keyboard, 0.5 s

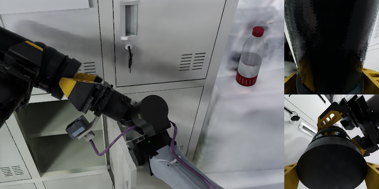R -134 473 458, -88 -41 24, 7 -61 -79, 86. L -206 440 471, 24 8 97, 39 -92 -2, 74. Camera 1112, 3 74 67, 100 -3 0

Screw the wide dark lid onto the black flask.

R> a2 r1 w1 k27 q13 j7 x41 L> a1 r1 s1 x41
